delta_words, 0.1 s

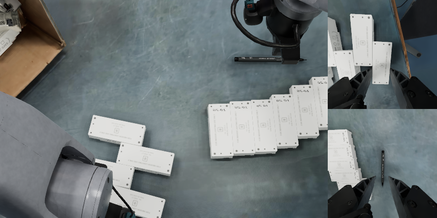R 196 786 368, 0 100 0, 1 0 100, 29. L -120 837 82, 0 100 1, -22 1 -97, 37. Camera 857, 0 95 30, 100 0 0

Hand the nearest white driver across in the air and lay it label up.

R right 0 tipaway 0 open 1 L left 1 up 11 near 3 tipaway 0 close 12
